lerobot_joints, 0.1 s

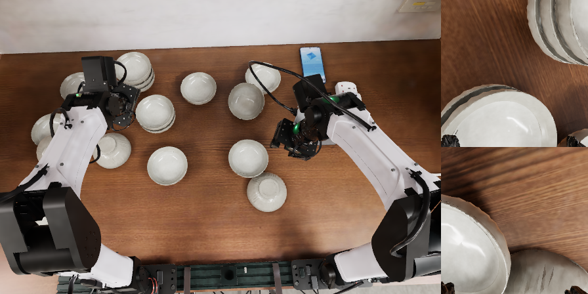R joints 11 98 73 -59 -14 35, 318 -144 110, 5 26 -96, -38 -89 -26, 52. L joints 2 102 78 -32 -1 -65, 458 273 145, 54 4 -84, 78 -40 48, 53. Camera 66 24 793, 36 0 -93, -4 -100 -1
{"right_j1.pos": 10.9, "right_j2.pos": 98.3, "right_j3.pos": 73.0, "right_j4.pos": -59.2, "right_j5.pos": -13.9, "right_j6.pos": 34.9, "right_grip.pos": 55, "left_j1.pos": 1.8, "left_j2.pos": 102.5, "left_j3.pos": 77.6, "left_j4.pos": -31.7, "left_j5.pos": -1.1, "left_j6.pos": -64.6, "left_grip.pos": 56}

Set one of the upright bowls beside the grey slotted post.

{"right_j1.pos": 10.4, "right_j2.pos": 101.4, "right_j3.pos": 76.8, "right_j4.pos": -62.3, "right_j5.pos": -19.4, "right_j6.pos": 15.2, "right_grip.pos": 55, "left_j1.pos": 1.8, "left_j2.pos": 102.5, "left_j3.pos": 77.6, "left_j4.pos": -31.7, "left_j5.pos": -1.1, "left_j6.pos": -64.6, "left_grip.pos": 55}
